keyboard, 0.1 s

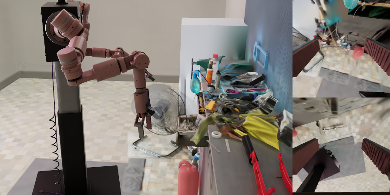R -2 651 1339, 10 99 -4, -35 0 -94, 81. L 49 754 2479, 73 67 15, 17 4 -98, 81. Base. Camera 928, 0 34 94, 100 0 0

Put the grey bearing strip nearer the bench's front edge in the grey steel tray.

B 5 0 0.3
